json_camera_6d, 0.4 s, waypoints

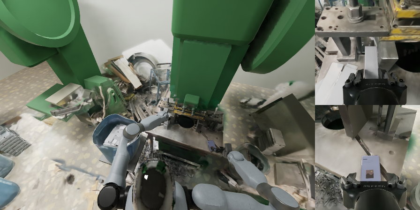R 553 406 1201, -4 7 100, 100 -7 4, 84. L 110 149 1379, 22 16 96, 93 25 -26, 44. Camera 1238, -2 -67 -74
{"right": {"position": [0.553, 0.406, 1.201], "rotation": [-0.072, -0.995, 0.070, 0.997, -0.069, 0.043], "gripper": 0.084}, "left": {"position": [0.110, 0.149, 1.379], "rotation": [0.280, -0.956, 0.090, 0.933, 0.250, -0.258], "gripper": 0.044}}

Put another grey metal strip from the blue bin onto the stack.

{"right": {"position": [0.553, 0.406, 1.200], "rotation": [-0.071, -0.995, 0.071, 0.997, -0.068, 0.043], "gripper": 0.085}, "left": {"position": [0.109, 0.142, 1.367], "rotation": [0.288, -0.954, 0.088, 0.932, 0.258, -0.254], "gripper": 0.044}}
